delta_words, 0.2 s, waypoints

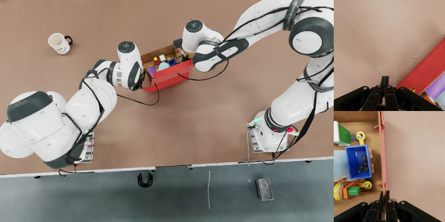R 102 1058 587, 0 100 -1, 93 0 36, 6. L -163 1058 483, 1 100 -3, 48 2 88, 3. Camera 1139, -1 95 31, 100 1 0

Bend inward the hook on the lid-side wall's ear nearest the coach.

R down 1 near 2 tipaway 0 close 6 L right 1 away 5 cw 11 close 3
